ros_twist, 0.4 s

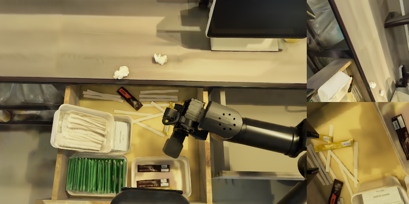R 386 -75 -25, 22 21 -95, 34 90 28, 47. L 265 532 198, 70 -40 -59, -50 -86 -2, 105. Camera 143 -10 904, 31 1 -95, 2 -100 0

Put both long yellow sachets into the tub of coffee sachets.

right_twist: {linear: {x: -0.009, y: 0.034, z: -0.094}, angular: {x: -0.59, y: 0.06, z: 0.22}}
right_gripper: {position: 0.047}
left_twist: {linear: {x: 0.000, y: 0.000, z: 0.000}, angular: {x: 0.00, y: 0.00, z: 0.00}}
left_gripper: {position: 0.105}
